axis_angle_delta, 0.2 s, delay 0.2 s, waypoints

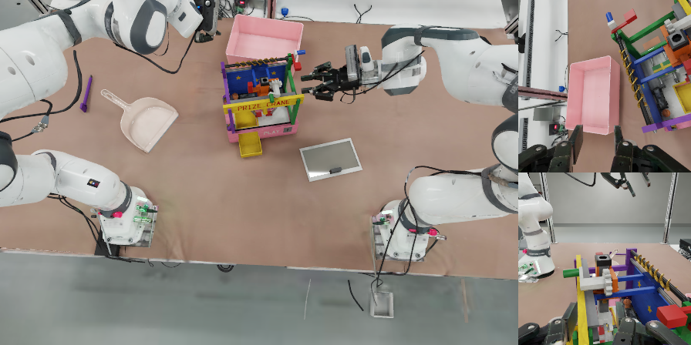R 381 -117 306, -1 96 -28, 100 2 3, 42. L 469 169 448, 47 -38 -80, -85 6 -53, 34. Camera -207 10 1090, 32 1 -95, 5 -100 1

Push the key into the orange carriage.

right position: -0.1 0.0 0.0; rotation: -0.93 0.02 0.37 0.7; gripper: 4.2
left position: 0.1 -0.5 -1.8; rotation: 0.13 0.47 -0.88 2.3; gripper: 3.4
